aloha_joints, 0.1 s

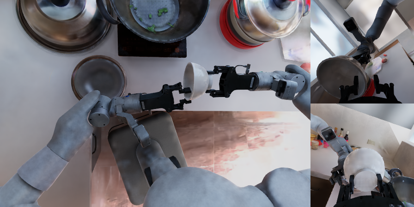R joints 53 98 -76 -116 73 -40 47, 333 -175 303, 29 96 4, 89 -29 34, 45. L joints -66 38 94 -97 -37 -46 -17, 316 -106 264, -17 -96 23, -79 -1 -61, 31. Camera 356 82 766, -6 -18 -98, -32 -93 19
[-1.154, 0.659, 1.634, -1.694, -0.639, -0.796, -0.296, 0.45, 0.919, 1.717, -1.330, -2.021, 1.274, -0.698, 0.813, 0.64]

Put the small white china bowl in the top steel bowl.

[-1.154, 0.649, 1.631, -1.698, -0.634, -0.785, -0.289, 0.45, 0.919, 1.717, -1.330, -2.021, 1.274, -0.698, 0.813, 0.00]
